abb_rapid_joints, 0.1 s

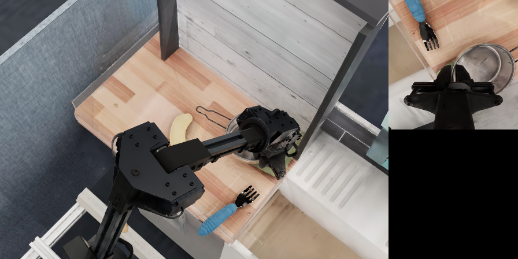R joints -9 23 14 5 53 9, 340 -41 50, -2 6 -100, 36 93 5, 6. Camera 35 -170 885, 28 28 -92, 70 -71 0
MoveAbsJ [-8.5,23.3,14.4,5.3,53.3,9.2], vmax, fine, tool0;
g_MoveTo 6.1;

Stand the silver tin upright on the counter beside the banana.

MoveAbsJ [-7.9,21.0,14.4,4.9,53.4,10.0], vmax, fine, tool0;
g_MoveTo 0.0;
